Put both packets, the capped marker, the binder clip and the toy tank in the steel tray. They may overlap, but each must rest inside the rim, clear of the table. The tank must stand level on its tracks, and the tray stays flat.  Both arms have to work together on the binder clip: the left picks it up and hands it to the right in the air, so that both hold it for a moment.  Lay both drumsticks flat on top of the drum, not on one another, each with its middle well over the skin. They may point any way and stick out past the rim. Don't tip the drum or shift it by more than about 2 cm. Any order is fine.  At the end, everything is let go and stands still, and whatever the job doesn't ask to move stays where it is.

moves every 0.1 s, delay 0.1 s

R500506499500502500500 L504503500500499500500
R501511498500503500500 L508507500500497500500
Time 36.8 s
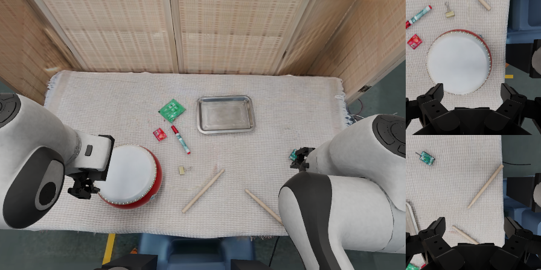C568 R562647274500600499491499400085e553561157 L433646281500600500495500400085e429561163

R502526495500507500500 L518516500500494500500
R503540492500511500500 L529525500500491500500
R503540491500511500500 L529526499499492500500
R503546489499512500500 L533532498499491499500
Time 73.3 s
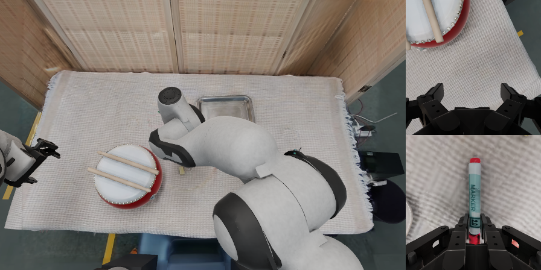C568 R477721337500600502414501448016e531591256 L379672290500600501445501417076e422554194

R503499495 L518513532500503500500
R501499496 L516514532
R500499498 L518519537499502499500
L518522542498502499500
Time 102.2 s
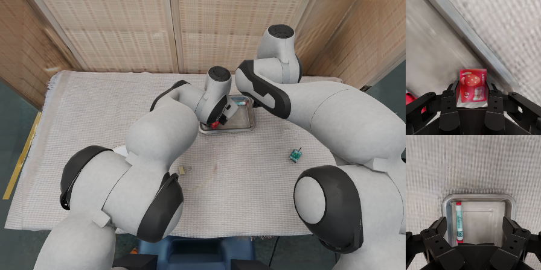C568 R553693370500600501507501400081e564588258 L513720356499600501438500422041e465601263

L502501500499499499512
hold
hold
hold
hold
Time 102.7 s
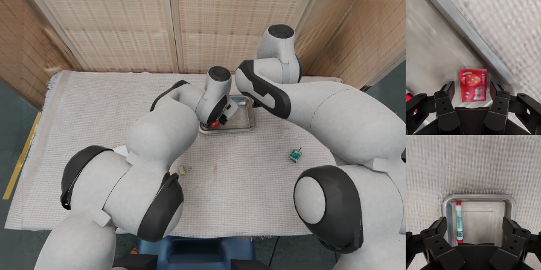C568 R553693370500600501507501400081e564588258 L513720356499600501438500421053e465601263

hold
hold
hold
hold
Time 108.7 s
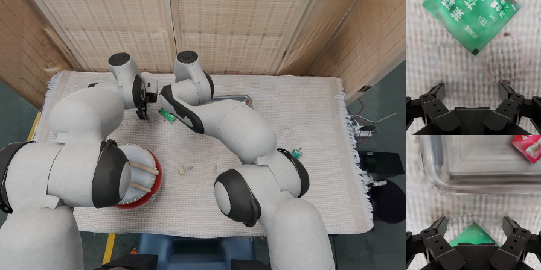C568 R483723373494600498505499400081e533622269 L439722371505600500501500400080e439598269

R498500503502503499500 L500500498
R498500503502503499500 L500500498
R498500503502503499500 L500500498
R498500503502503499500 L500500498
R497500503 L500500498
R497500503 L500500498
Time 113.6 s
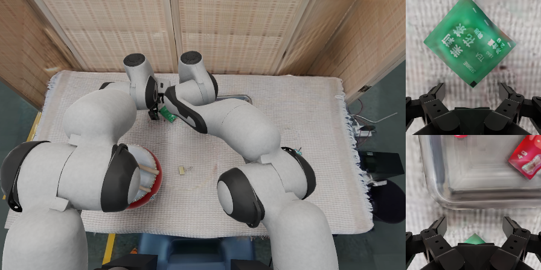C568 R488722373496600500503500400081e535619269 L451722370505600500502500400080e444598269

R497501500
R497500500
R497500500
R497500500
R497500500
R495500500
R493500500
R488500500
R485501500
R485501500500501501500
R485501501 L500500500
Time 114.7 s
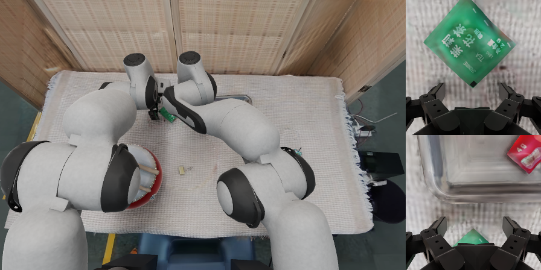C568 R485722372495600500504500400081e534619269 L451722370505600500502500400080e444598269

R489502503
R492502504
R495502505
R496502505
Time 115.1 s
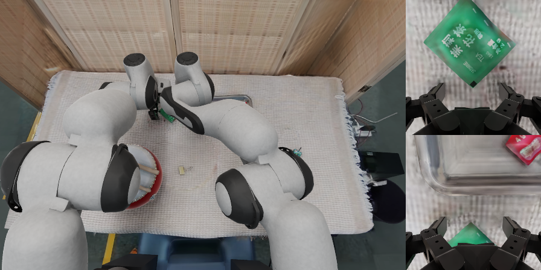C568 R484722371494600499504500400081e534619269 L451722370505600500502500400080e444598269

R496502505501502499460 L500500500500501500460
R496502505501502499460 L500500500500501500460
R496502505501502499460 L500500501500501500460
R496502505501502499460 L501500501500500500460
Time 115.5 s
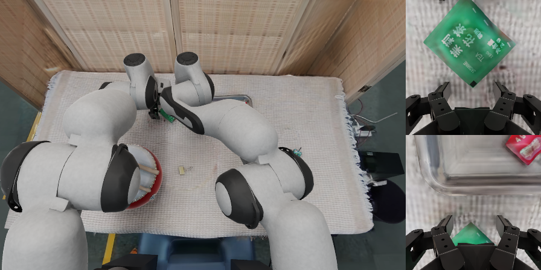C568 R484722372494600500504500400047e534619269 L451721371505600500501500400050e444598269

R496503503500502499462 L501501499499500500460
R496503502500502499472e496508500 L500503497499500500470
R496504502500502499487 L501505496499500500483
R493505502 L506505497500500499494
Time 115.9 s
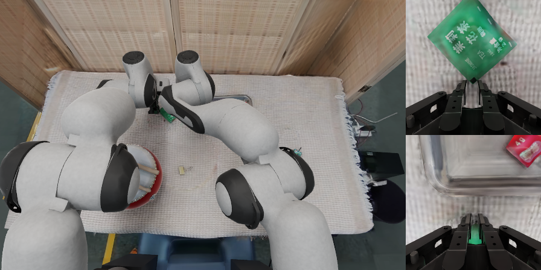C568 R485721372495600500504500400009e534618269 L449720371503600500501500400010e444597269

R492505501 L509505498
R492505501 L509505498
R492505501 L509505498
R492505501 L509505498
R492505501 L509505498
R492504502 L509505498
R492504502 L509505498
R492504502 L509505498
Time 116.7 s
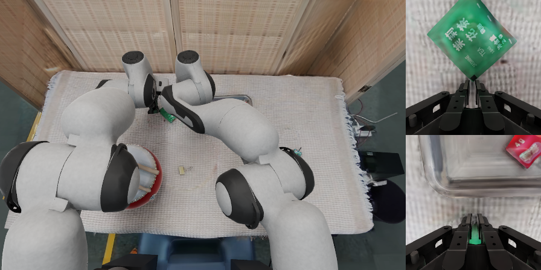C568 R485721372495600500503500400009e534619269 L449720371503600500501500400009e444597269

R492504501 L508505498
R492504501 L508505498
R492504501 L508505498
R492504501 L508505498
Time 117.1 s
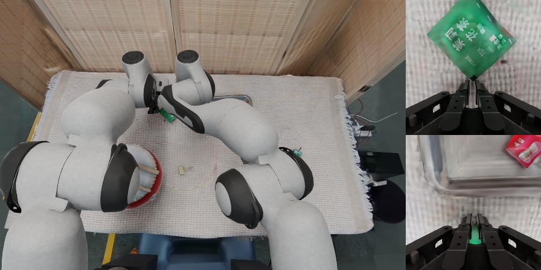C568 R485721372495600499503499400009e534619269 L449720371503600500501500400009e444597268

R492504501 L508505498
R492504501 L508505498
R492504501 L508505498
R492504501 L508505498
R492504501 L508505498
R492502501 L508503498
R492500501 L508500498
R493493501 L509494498
R493486501 L510487498
R498475499501503500500 L514476499500503498500
R502465497501506501500 L518466500500506498500
R514458491501510501500 L530458500500511498500
R525455484501514501500 L541455501500516497500
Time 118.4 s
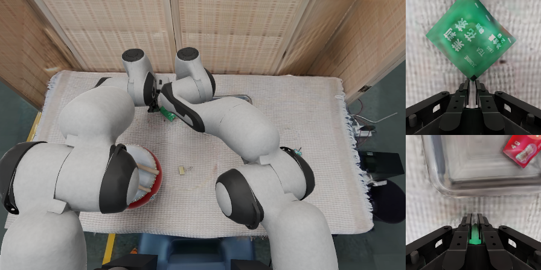C568 R486716373495600500498500400009e535615268 L450715372503600500498500400009e444595267

R535461478500516502500 L551462501500518497500
R540469474500517502500 L557471502499519497500
R532479474500514503500 L549481503499515497500
R531487473501514503500 L549489504499515497500
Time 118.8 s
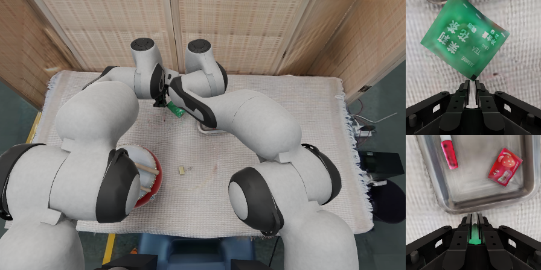C568 R499707371497600501482500402009e541603265 L463706371503600499482499402009e447592265

R530491473501515503500 L550493505500516498500
R524492475501513503500 L544496507500514498500
R526492475501513503500 L548497508500514498500
R529490476501514503500 L551499509500515497500
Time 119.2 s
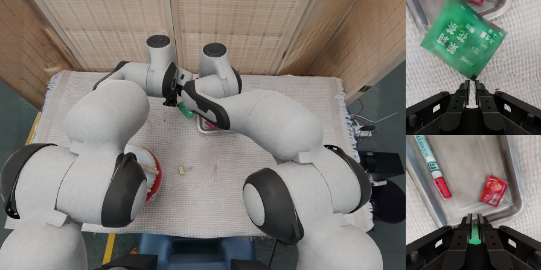C568 R509707366497600501469500405009e545595262 L474704370503600498469499405009e450593264

R524490479502513503500 L547499510500514497500
R526490479502514503500 L550500510500515497500
R528490478502515503500 L553501509500516497500
R523491480502513503500 L549501509499514497500
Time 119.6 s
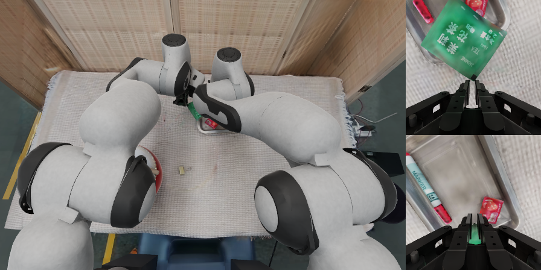C568 R520707362498600501457500410009e549589259 L485704371503600498456499410009e453596265

R523495481502513503500 L550506508499514497500
R521499483503513503500 L547509508499513498500
R516500485503512503500 L542511508500512497500
R510504487503510503500 L536514508500511497500
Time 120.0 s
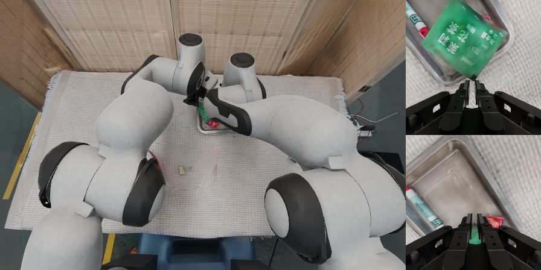C568 R529708358498600501446500416009e551586257 L496705372502600497446499416009e457602267

R504505489503509503500 L530516507499510497500
R500504492503508503500 L525515507499508497500
R498502494503507503500 L521513506499507497500
R496501496503505503500 L519511506499505497500
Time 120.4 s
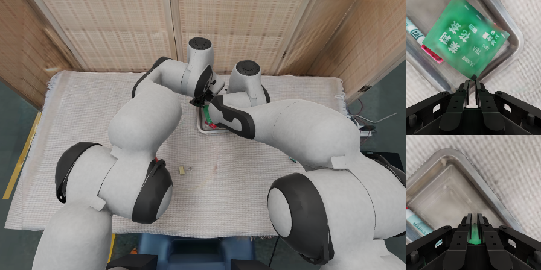C568 R532712355498600501440500420009e552586256 L501710373502600497439499421009e459607268

R495501499503504503500 L516510504499504497500
R495502500504503503500 L515509503499504497500
R495503502504503503500 L514509502499503497500
R495504503504502503500 L513509502499503497500
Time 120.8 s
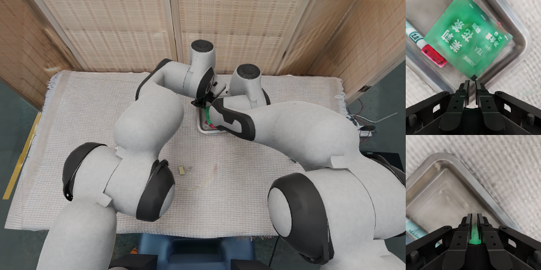C568 R532714353498600501438500421009e552586257 L502713373502600497438499422009e460610269

R495504504503502503500 L512508502499502497500
R495502504503502503500 L512506502500502497500
R495500505504502502500 L512503502500502497500
R495498506504501502500 L512501503500502497500
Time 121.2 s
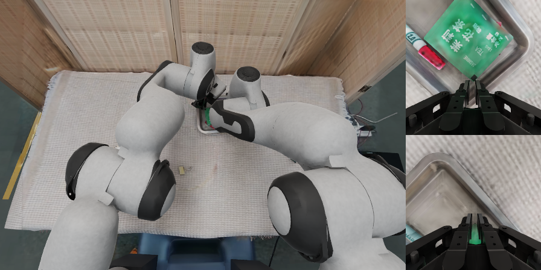C568 R532716353498600501438499422009e552586257 L503715373502600496437498422009e460612270

R495497506504501502500 L512500503500502497500
R495497506504501502500 L512501503500502497500
R495497506504501502500 L512501503500502497500
R495497505504501502500 L512501502500502497500
R495497505504501502500 L511501502500502497500
R495497505504501502500 L511501502500502497500
R495497505503501502500 L511501502500502497500
R496497505503501502500 L511501502500502497500
R496497505503501502500 L511501502500502497500
R496497505503501502500 L512501502500502497500
R496499505503501502500 L512503502500502497500
R496501505503501502500 L512505502500502497500
R496502505503501502500 L512506502500502497500
R496502506504501502500 L512507503500502497500
R497501506504501502521 L511505504500502497521
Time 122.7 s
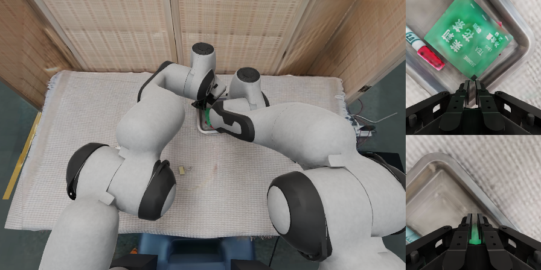C568 R532717352498600501438499422009e552587257 L503715373502600496437498422009e460612270

R498499505504501502521 L510503505500502497521
R499498504504501502519 L509502506500502497521
R501497502503501502506 L505502506500502498509
R501497500502501502500 L502501507
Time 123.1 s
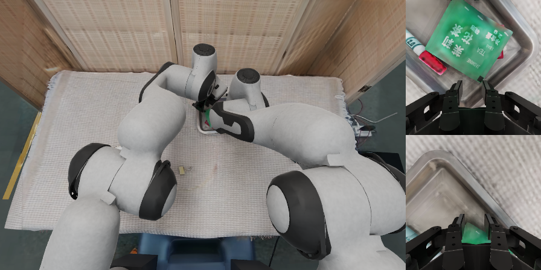C568 R532717353497600502438500422030e552587258 L504716373502600496437499423030e460613270

R501496500 L502499507
R501490500 L502494507
R501485500 L501488506
R505471498502497501500 L500474501500498498500
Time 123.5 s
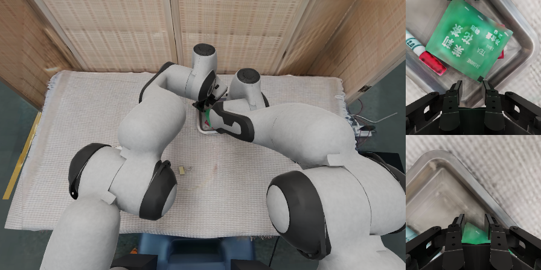C568 R532717354497600502437500422031e553586257 L504716373502600496437499423030e460612270

R509458495502493501500 L498460495500496498500
R516455490502487501505 L493457481500491499511
R521457484501484501505 L489458466499487500511
R526464478500482500505 L484464454498485500510
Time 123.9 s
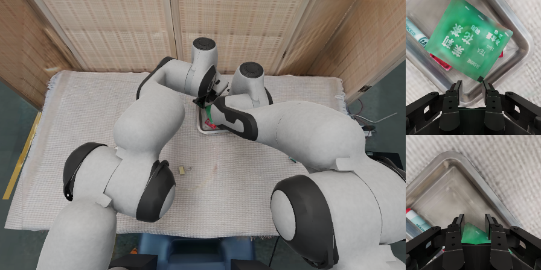C568 R533707355497600505445502417036e554583254 L505707372503600498441500419040e460606267

R533475472499482500500 L479476447499484500508
R538482470499482499500 L473486445499484500507
R541487469499482499500 L468493444500483501507
R534490473499486499500 L471496457500487500500
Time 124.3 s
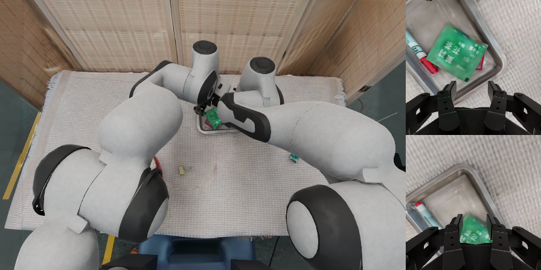C568 R540701352496600504460503408036e557578249 L503702358502600497453498411048e459591260

R533492473499486499506 L472497458500487500507
R534494473500485499506 L473497458501486500507
R537494472500483499506 L473498454501484500507
R532495475500487499500 L477496463501487500500
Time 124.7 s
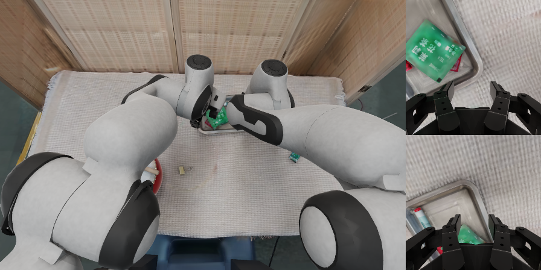C568 R547701347496600503474502403042e560575247 L498704346501600497465498406055e457582253

R533495476501487499500 L477495461501487500508
R534495475501485498500 L476495460501486499508
R537496473501483498500 L475496456502484499507
R532496476501486498500 L477496465501487499500
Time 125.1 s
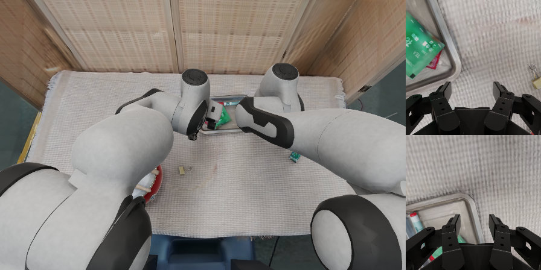C568 R553701344496600502487501401043e563573244 L495705335500600497476497403063e456576247

R534496476501486498506 L477496462501487499507
R535496475501484498506 L477495461502486499508
R538496473501482498506 L477496457502484499507
R532496476502486498500 L480495465502487499500
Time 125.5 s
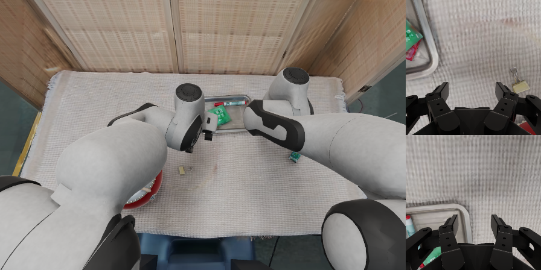C568 R560701340496600501502501400049e565572242 L490706324500600498488498401070e454570241

R535496474502485498500 L480497463502487499506
R537496472501483497500 L479499463502486499507
R537496471501482497500 L479501463502485499507
R544496469501479497506 L478509462502485500506
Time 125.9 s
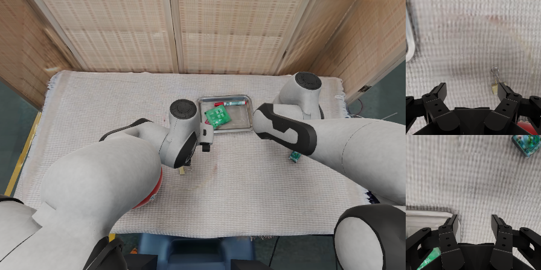C568 R568701336496600501516502401049e568570240 L487708313499600498500498400077e453567236

R548497466501477497506 L479515462502484500505
R540497470501482497505 L483512473502488499505
R542497469501480496500 L486515480501489499500
R543497467501477496500 L488518487501489499500
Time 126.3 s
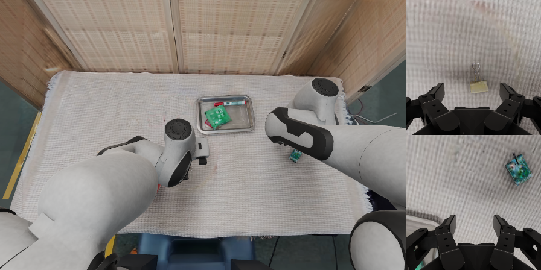C568 R578702331496600501534502406055e571569237 L483713303498600498512499401082e453565233

R535497471501481496500 L490513494502491499500
R540499469501480496507 L492516499502494499500
R543501467501478496507 L494519501501496499500
R536501471501482497506 L495517503501497499500
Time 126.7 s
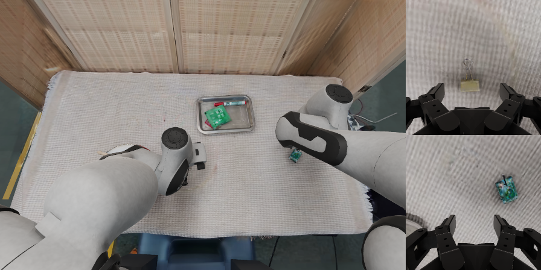C568 R587702327496600501552503415062e574568234 L482717300499600499517499402082e453566234

R535507471500482497500 L496515504
R531511473500482496500 L496512505
R528514475500481496500 L497509506
R522512479500486497500 L497507506
